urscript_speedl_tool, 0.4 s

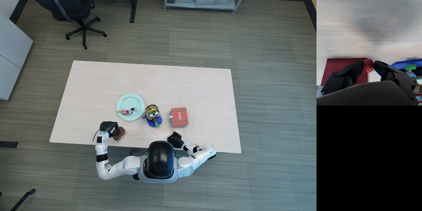R 130 1077 125, -4 73 69, -100 0 -5, 16, tips -9 71 129, -8 92 127, -47 41 57. L -282 971 140, 19 96 -18, 25 13 96, 26, tips 3 66 123, 3 101 129, 45 46 56. Camera 1132, 1 95 32, 100 -1 0

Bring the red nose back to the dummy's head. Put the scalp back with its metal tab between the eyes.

speedl(in_tool([-0.036, 0.020, -0.027, -0.04, -0.01, -0.05]), a=5) # right
rq_move(255) # right
set_thumb([0.000, 0.000, 0.000]) # right
set_index([0.000, 0.000, 0.000]) # right
set_middle([0.000, 0.000, 0.000]) # right
speedl(in_tool([-0.057, 0.024, -0.095, -0.02, 0.04, 0.10]), a=5) # left
rq_move(255) # left
set_thumb([0.000, 0.000, 0.000]) # left
set_index([0.000, 0.000, 0.000]) # left
set_middle([0.000, 0.000, 0.000]) # left
